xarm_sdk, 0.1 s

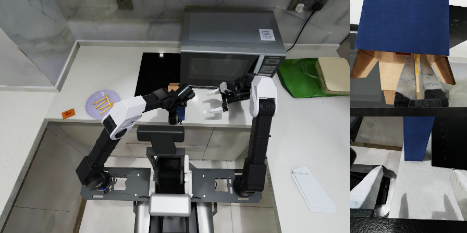R 369 -173 128, -6 94 -35, 100 6 0, 97. L 368 8 144, 65 2 -76, -6 100 -2, 8. Camera -147 -36 888, 49 3 -87, 4 -100 -2
right.set_servo_cartesian([369.4, -173.2, 127.7, 179.4, -69.7, 94.3])
right.set_gripper_position(814)
left.set_servo_cartesian([367.6, 8.3, 144.0, -178.1, 40.5, -175.1])
left.set_gripper_position(65)

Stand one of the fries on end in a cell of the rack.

right.set_servo_cartesian([369.5, -173.2, 127.8, 179.5, -69.7, 94.1])
right.set_gripper_position(824)
left.set_servo_cartesian([369.6, 9.4, 136.8, -178.0, 39.6, -174.5])
left.set_gripper_position(5)
